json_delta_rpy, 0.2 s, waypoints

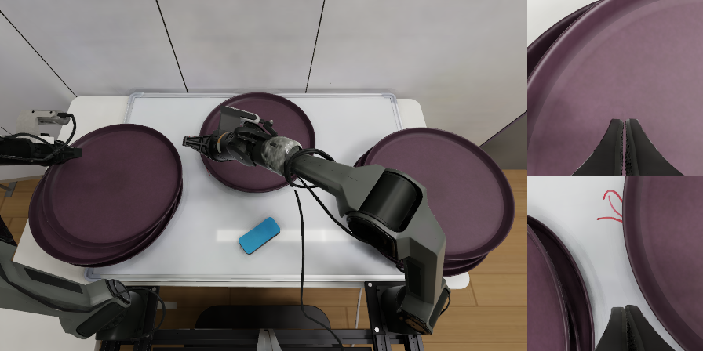R 362 126 142, 41 47 -78, 6 -87 -49, 0. L 361 472 135, 46 -20 -87, -12 -98 16, 0. Camera -1 -2 761, 42 -1 -91, -2 -100 0

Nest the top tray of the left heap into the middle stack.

{"right": {"position": {"x": -27.5, "y": 47.4, "z": -2.1}, "rotation": {"roll": -3.3, "pitch": 0.2, "yaw": 0.5}}, "left": {"position": {"x": -24.4, "y": 46.8, "z": 5.5}, "rotation": {"roll": 3.3, "pitch": -1.5, "yaw": 0.2}}}
